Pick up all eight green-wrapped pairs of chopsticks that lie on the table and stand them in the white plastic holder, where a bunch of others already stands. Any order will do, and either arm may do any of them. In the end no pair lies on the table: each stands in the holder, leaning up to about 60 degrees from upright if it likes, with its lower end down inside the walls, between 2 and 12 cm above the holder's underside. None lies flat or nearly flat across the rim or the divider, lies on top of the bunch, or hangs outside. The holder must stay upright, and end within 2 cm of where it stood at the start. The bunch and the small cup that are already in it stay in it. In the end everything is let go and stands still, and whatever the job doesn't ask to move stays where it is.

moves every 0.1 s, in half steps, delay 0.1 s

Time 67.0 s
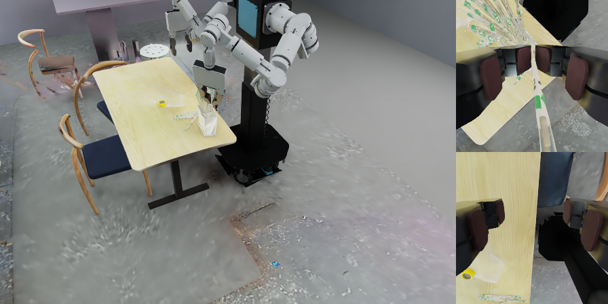C542 R419752787501600500589499547101e457706759 L479735607500592539595513470015e549674557

L495512502489460481500e473510518
L494514504491462482500e471518522
L494516508495472488500
L499518506495482493500
L501512503497492496500
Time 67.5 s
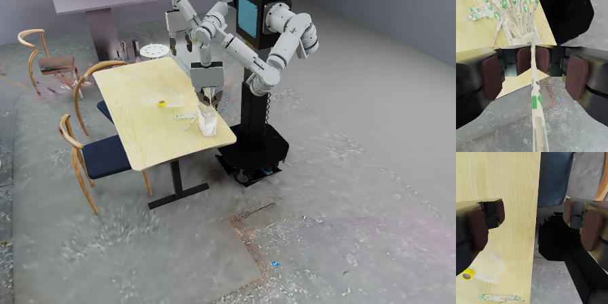C542 R419752787501600500589499547101e457706759 L478738607502595531600497503015e543675561

Le493508505
Le495508506
hold
hold
hold
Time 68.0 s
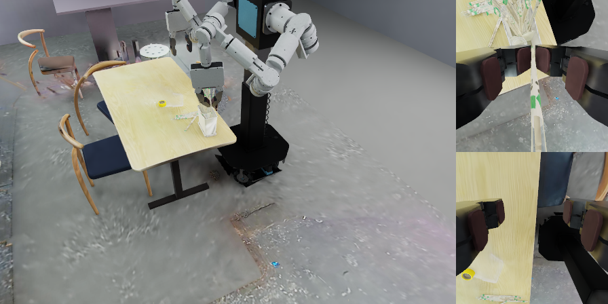C542 R419752787501600500589499547101e457706759 L478739607502595531600496505015e543676561

L500514504
L500528509
L502540514
L502546514
L502544514
L503542513e502534510
